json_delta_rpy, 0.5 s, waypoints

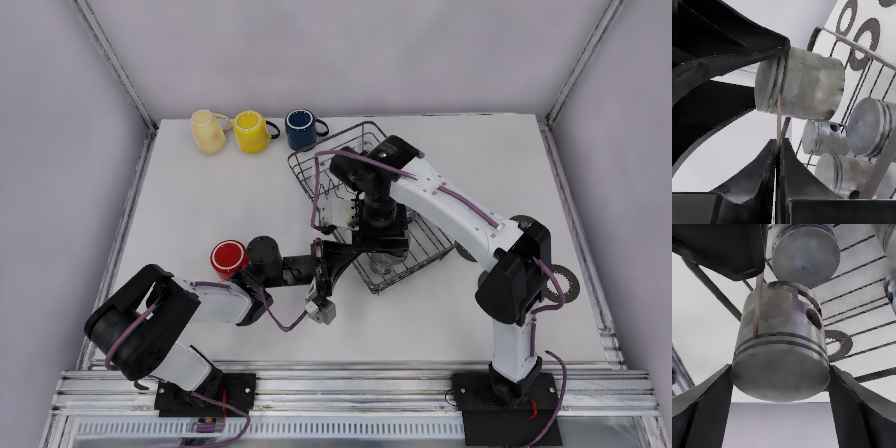R 255 -84 190, 1 0 -100, 100 2 1, 59. L 233 -9 180, 9 -100 -1, -30 -2 -95, 2. Camera -156 7 954, 51 3 -86, 0 -100 -3

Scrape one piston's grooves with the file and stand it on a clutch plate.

{"right": {"position": {"x": 7.4, "y": 11.7, "z": 0.2}, "rotation": {"roll": -0.4, "pitch": 0.6, "yaw": 29.6}, "grip": 0.21}, "left": {"position": {"x": 14.6, "y": 12.7, "z": 0.0}, "rotation": {"roll": 0.0, "pitch": 0.0, "yaw": 2.8}, "grip": 0.00}}
